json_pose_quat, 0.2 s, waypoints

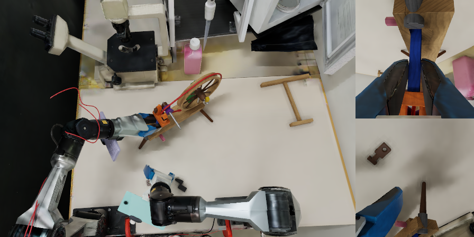R 143 54 103, 31 16 -94, 42 86 29, 70. L 317 41 156, 24 -60 -77, 90 44 -6, 16. Camera 46 -24 984, 32 -1 -95, -7 -100 -1
{"right": {"position": [0.143, 0.054, 0.103], "rotation": [0.132, 0.235, 0.956, 0.118], "gripper": 0.070}, "left": {"position": [0.317, 0.041, 0.156], "rotation": [0.274, 0.488, 0.803, -0.206], "gripper": 0.016}}

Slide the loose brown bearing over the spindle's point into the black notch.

{"right": {"position": [0.127, 0.074, 0.065], "rotation": [0.198, 0.001, 0.979, 0.043], "gripper": 0.071}, "left": {"gripper": 0.000}}
